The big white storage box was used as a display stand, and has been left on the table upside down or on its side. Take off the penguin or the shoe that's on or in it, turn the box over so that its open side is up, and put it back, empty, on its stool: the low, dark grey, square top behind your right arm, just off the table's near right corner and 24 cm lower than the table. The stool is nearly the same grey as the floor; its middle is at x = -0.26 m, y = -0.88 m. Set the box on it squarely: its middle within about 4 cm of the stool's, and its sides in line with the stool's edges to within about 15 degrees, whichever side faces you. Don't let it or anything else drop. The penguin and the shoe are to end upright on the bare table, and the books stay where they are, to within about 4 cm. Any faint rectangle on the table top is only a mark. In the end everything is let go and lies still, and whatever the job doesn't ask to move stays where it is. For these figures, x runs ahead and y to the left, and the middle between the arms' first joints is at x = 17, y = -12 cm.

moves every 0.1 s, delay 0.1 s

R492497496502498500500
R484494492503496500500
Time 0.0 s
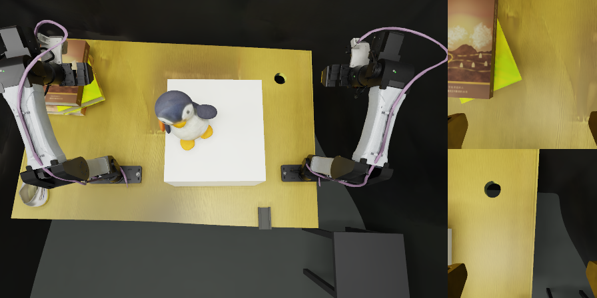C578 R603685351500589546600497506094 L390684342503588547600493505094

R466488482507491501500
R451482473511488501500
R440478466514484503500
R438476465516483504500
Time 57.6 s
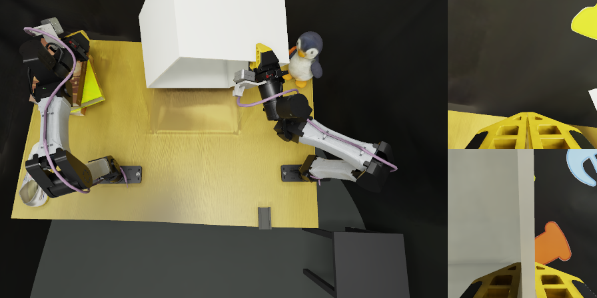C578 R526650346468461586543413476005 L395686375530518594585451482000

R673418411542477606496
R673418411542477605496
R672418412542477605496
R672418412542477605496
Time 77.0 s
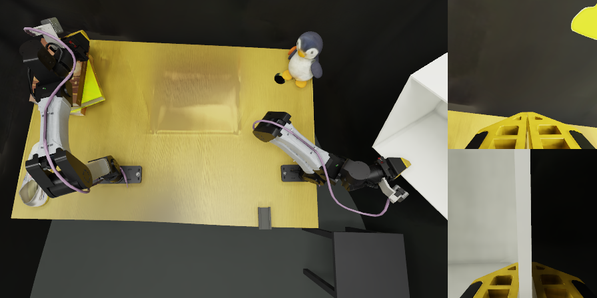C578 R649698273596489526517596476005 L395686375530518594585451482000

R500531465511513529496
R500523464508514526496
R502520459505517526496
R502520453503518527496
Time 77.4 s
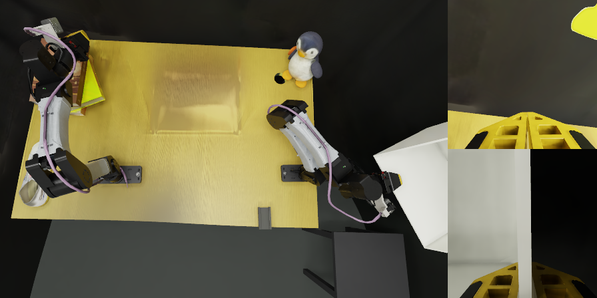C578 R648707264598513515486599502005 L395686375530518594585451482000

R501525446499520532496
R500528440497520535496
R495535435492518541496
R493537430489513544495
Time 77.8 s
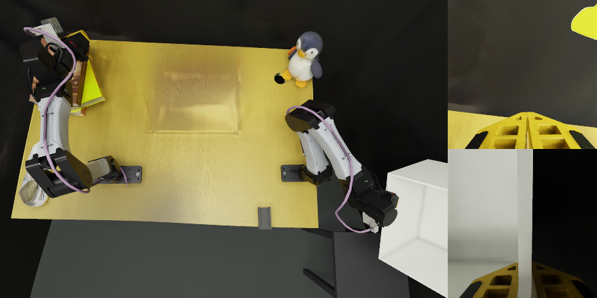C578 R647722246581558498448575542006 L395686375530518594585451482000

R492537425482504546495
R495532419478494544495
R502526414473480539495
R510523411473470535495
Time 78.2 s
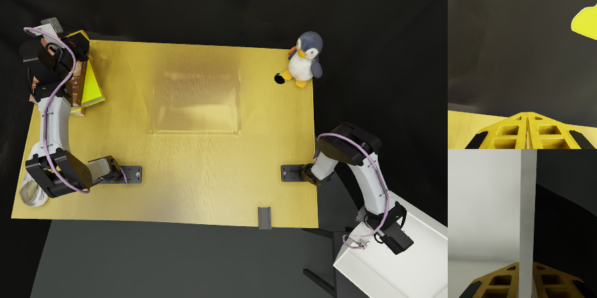C578 R640739230539592497426533559006 L395686375530518594585451482000

R515521412473463530495
R516523415476460529495
R512526429479463524495
R508531442483467522495
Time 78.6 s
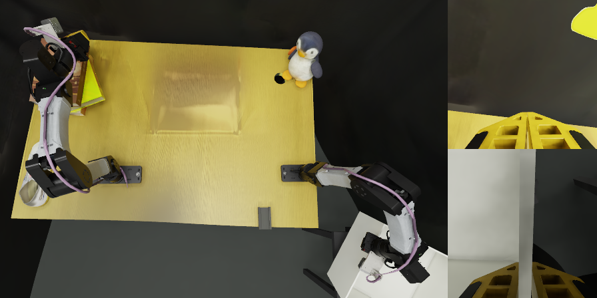C578 R644751206506599490408509538006 L395686375530518594585451482000

R503533462487475515495
R501533475491481511495
R502528483492485506495
R504526485493487503495
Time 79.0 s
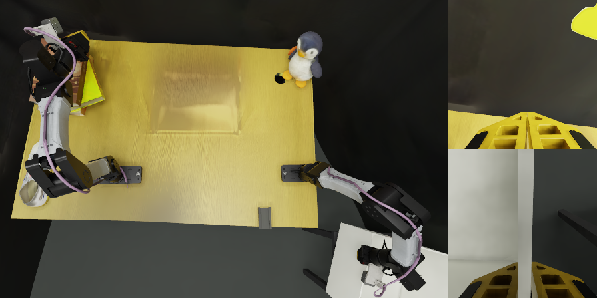C578 R645765194493598482402497520006 L395686375530518594585451482000

R505524488494487502495
R501524493496488503495
R498519498497488504495
R495515502498489506495
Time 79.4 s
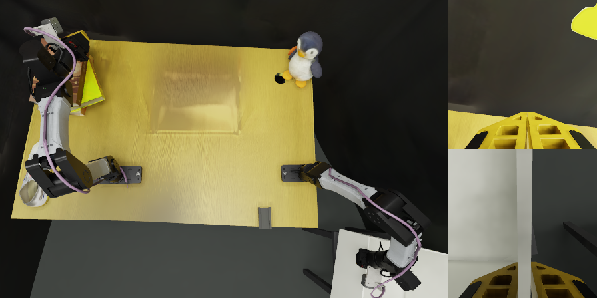C578 R648771190497597475401501516006 L395686375530518594585451482000

R493511505500490506495
R493509507501491506495
R492508508502491506495
R492508508502491506495
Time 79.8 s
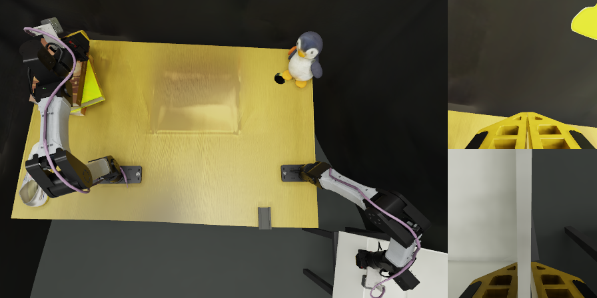C578 R648772189497596474401501515006 L395686375530518594585451482000

R492508508502491506495
R492508508502491506495
R492508508502492506495
R492508508502492506495
R492508508502492506495
R492507509502493506495
R492507510503495506495
R491507510503497505495
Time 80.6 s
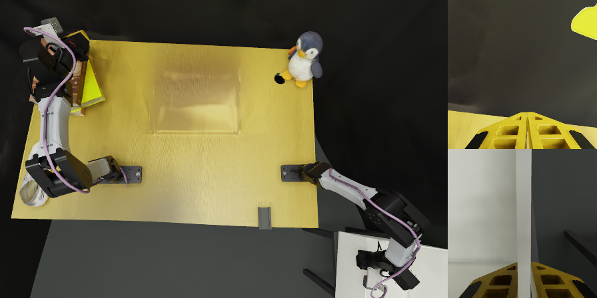C578 R649772188498596472400501510006 L395686375530518594585451482000

R491507510504498505495
R491507510504498505495
R491507510504499504495
R491507510504499504495
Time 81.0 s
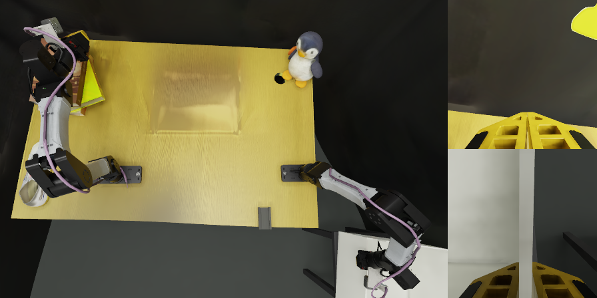C578 R649772188498596471400500508006 L395686375530518594585451482000

R492506509504500504540
R492506509505500504540
R494505508505501503539
R495504506505502503513
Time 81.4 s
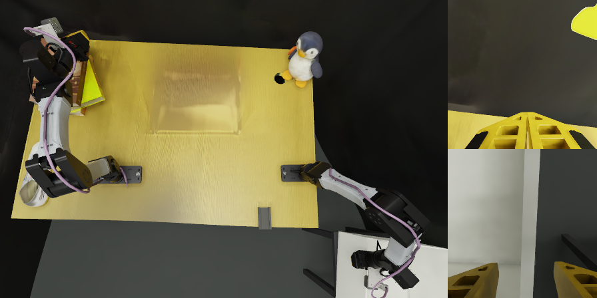C578 R649772189498596471400499505049 L395686375530518594585451482000

R496497504505503503507
R498491503504503502500
R499476501503503502500
R499464501503503501500
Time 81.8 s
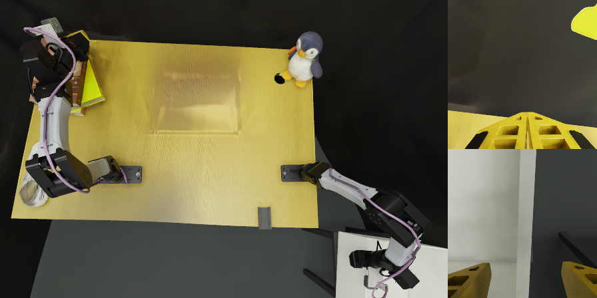C578 R649772189496596473400498505056 L395686375530518594585451482000

R499450501502503501500
R500439500501503500500
R499437501501503500500
R497442504502503501500
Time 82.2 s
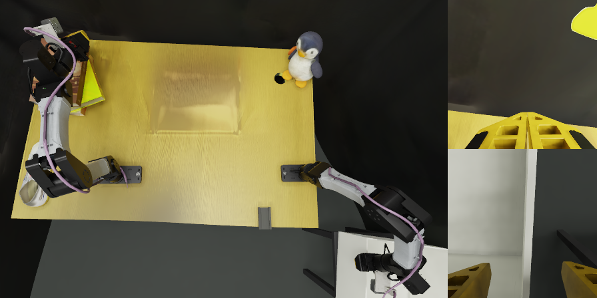C578 R650758187497596472400498505056 L395686375530518594585451482000

R494455507503503502500
R493466509504503502500
R493477509503503502500
R495482507503503501500
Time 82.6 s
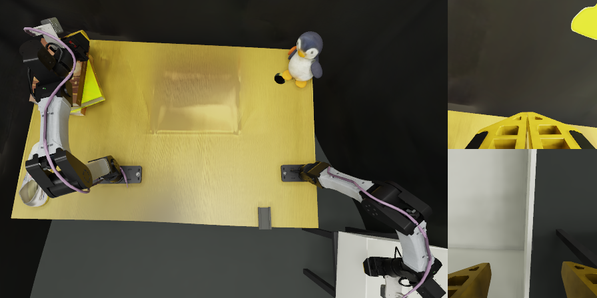C578 R650750188496596474400497505056 L395686375530518594585451482000

R496484505501503500500
R498484502500503499500
R499484501500503499500
R499484501500503499500
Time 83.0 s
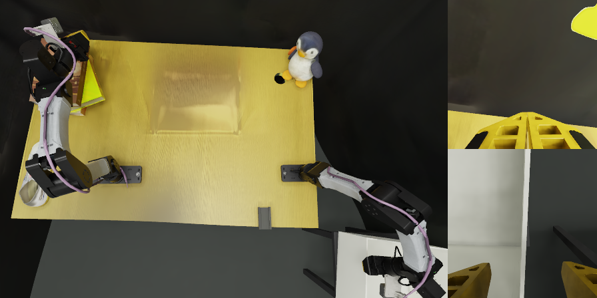C578 R649750189495597475400496505056 L395686375530518594585451482000

R500485500499503499500
R500490501
R499497501
hold
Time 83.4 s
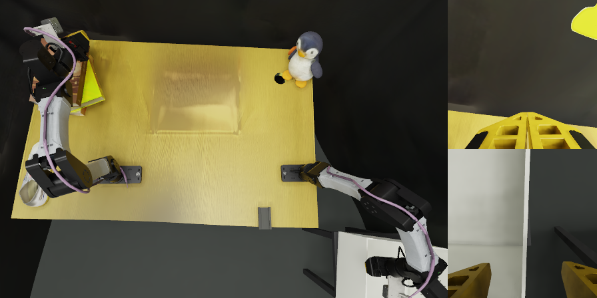C578 R649745189495596474400497506056 L395686375530518594585451482000

R500502500
hold
hold
hold
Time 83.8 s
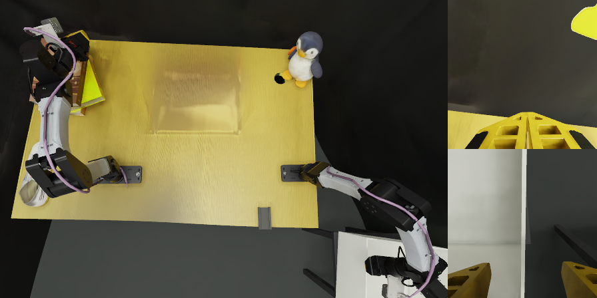C578 R649745189495597475400497507056 L395686375530518594585451482000

R500502499
R500502499
hold
hold
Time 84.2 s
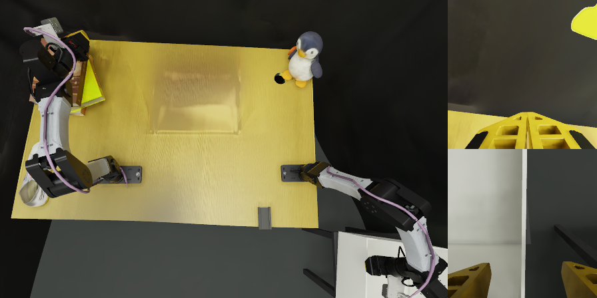C578 R649745189495597475400497507056 L395686375530518594585451482000

hold
hold
hold
hold
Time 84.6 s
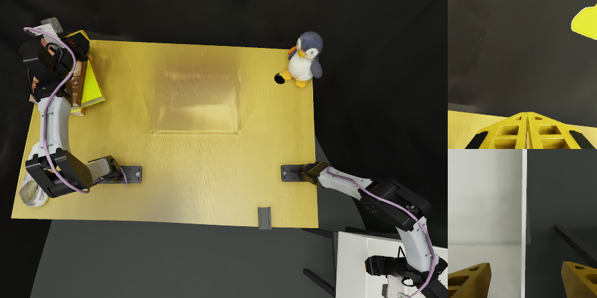C578 R649745189495597475400497507056 L395686375530518594585451482000

hold
hold
hold
hold
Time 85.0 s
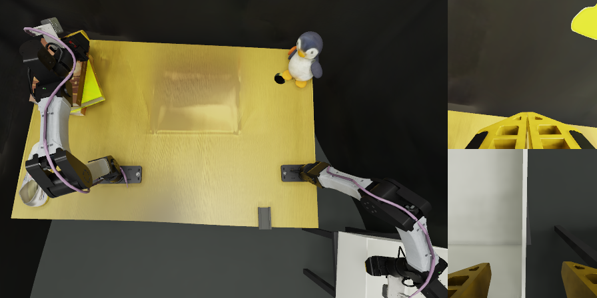C578 R649745189495596474400497507056 L395686375530518594585451482000

done
